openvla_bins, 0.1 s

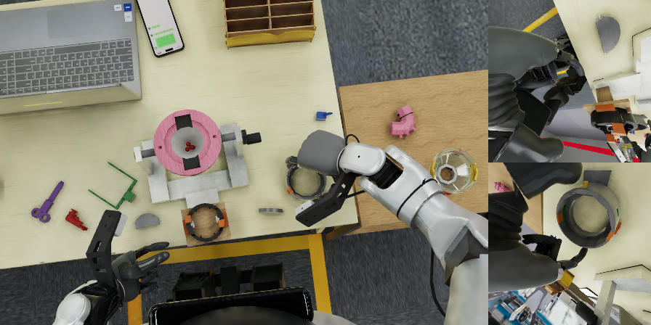R 139 26 1223, -9 23 97, -69 -72 11, 94, tips 83 39 135, 80 154 143, 46 91 76, 21 106 83, 1 113 79. L -158 181 1135, 97 -20 12, 13 3 -99, 98, tips 69 -54 120, 64 -175 124, 32 -104 59, 13 -114 66, -8 -116 61. Camera 1233, 0 -20 -98

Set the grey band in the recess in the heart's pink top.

129 127 128 128 128 128 254 128 128 128 128 128 128 128 128 128 128 128 128 128 128 128 128 128 128 128 128 128 237 128 128 128 128 128 128 128 128 128 128 128 128 128 128 128
